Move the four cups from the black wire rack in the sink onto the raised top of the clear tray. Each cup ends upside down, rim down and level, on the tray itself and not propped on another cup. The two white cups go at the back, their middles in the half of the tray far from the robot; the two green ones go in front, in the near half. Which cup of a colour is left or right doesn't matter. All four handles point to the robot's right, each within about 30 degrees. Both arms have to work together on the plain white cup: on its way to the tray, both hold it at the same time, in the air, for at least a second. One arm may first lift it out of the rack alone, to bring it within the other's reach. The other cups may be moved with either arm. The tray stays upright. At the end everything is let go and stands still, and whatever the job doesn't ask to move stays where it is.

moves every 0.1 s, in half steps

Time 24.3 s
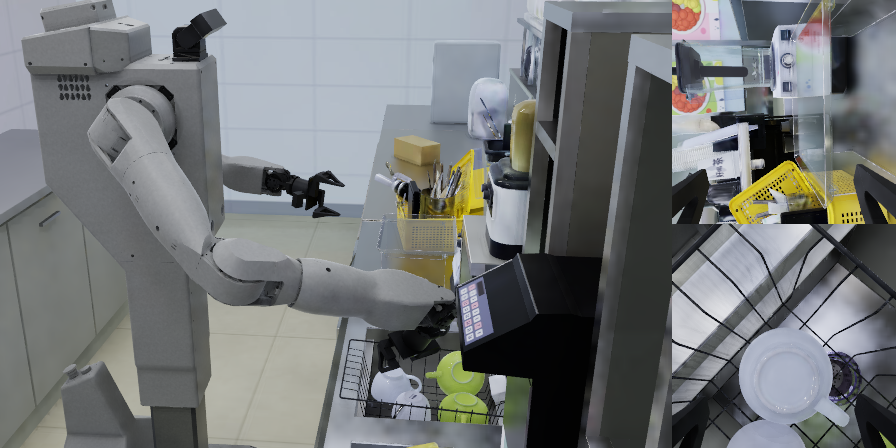C520 R538722617465584541580504559089e456647567 L508676771587514453487599506089e353656814 E500555

R502494500
R500496500
hold
hold
R500496498
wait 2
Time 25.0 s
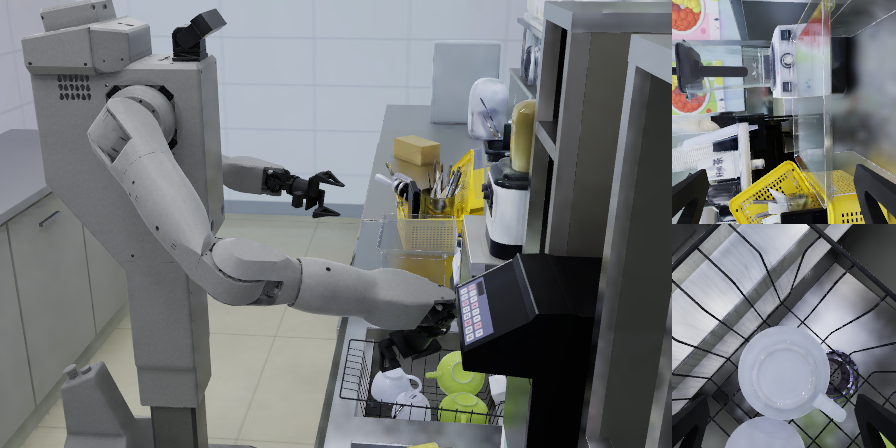C520 R538721617466584541581504559089e456647567 L508676771587514453487599506089e353656814 E500555

hold
R500496502
R500496502
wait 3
R496516506
R493534510
R492528508
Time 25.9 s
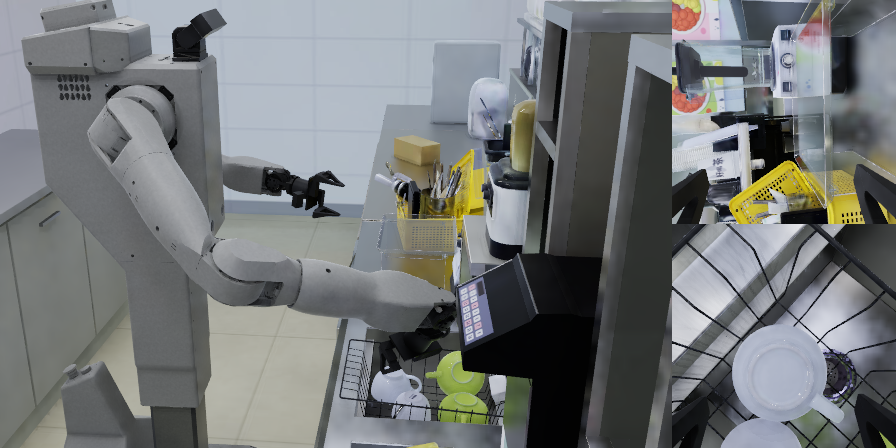C520 R539723617467584542581503558089e456647567 L508676771587514453487599506089e353656814 E500555

R489532511
R493528510e506496506
R493526510e508492504
R496512504
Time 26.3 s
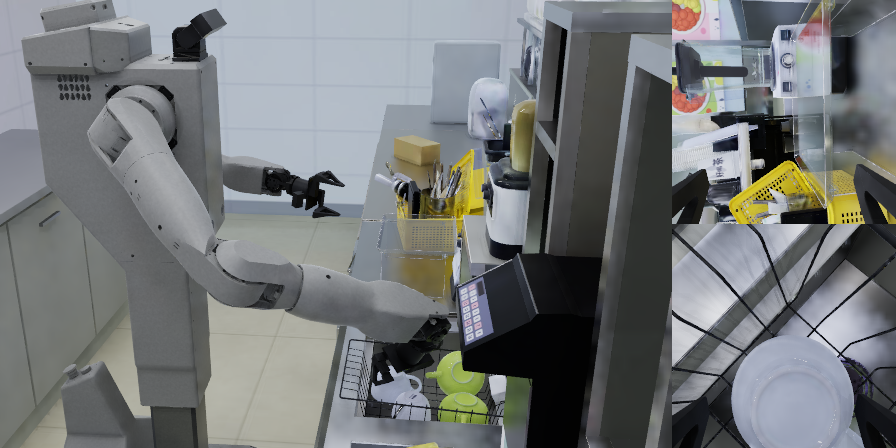C520 R535731619465584541580505559089e456648568 L508676771587514453487599506089e353656814 E500555

R506502504
R504504506
R498510508
R496512508
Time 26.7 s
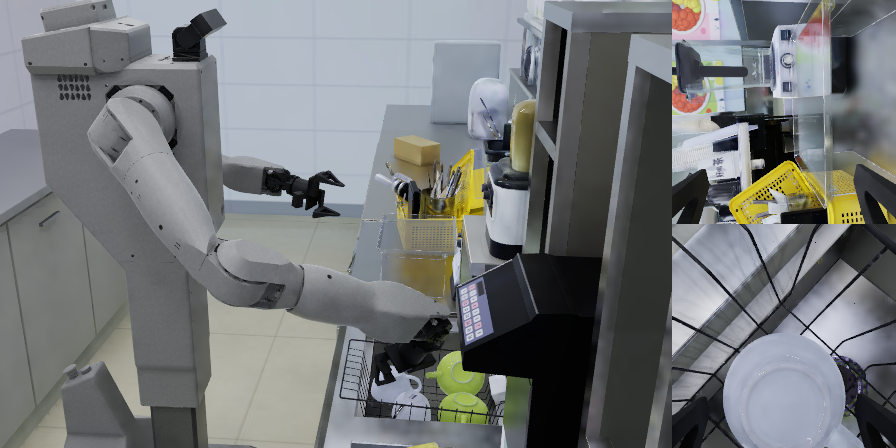C520 R536731619466584542581503559089e457648569 L508676771587514453487599506089e353656814 E500555

R496514506
R496514504e506494504
R496508504e506492502
hold
